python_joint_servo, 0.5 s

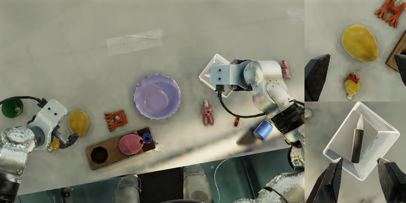R joints -69 -72 57 6 10 30 62, 342 -233 79, 30 11 -95, 95 -16 28, 43. L joints -68 95 -68 -5 -64 38 -42, 277 220 87, 27 -38 -88, -74 -67 6, 77. Camera 146 16 822, 21 -3 -98, -16 -99 0
right.servo_j([-1.197, -1.261, 1.001, 0.103, 0.171, 0.521, 1.084])
right.gripper.move(0.043)
left.servo_j([-1.195, 1.666, -1.180, -0.081, -1.117, 0.672, -0.728])
left.gripper.move(0.077)

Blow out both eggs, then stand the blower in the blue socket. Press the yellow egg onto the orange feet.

right.servo_j([-1.105, -1.557, 1.020, -0.065, 0.159, 0.139, 1.183])
right.gripper.move(0.068)
left.servo_j([-1.117, 1.665, -1.220, 0.053, -0.427, -0.278, -0.906])
left.gripper.move(0.078)
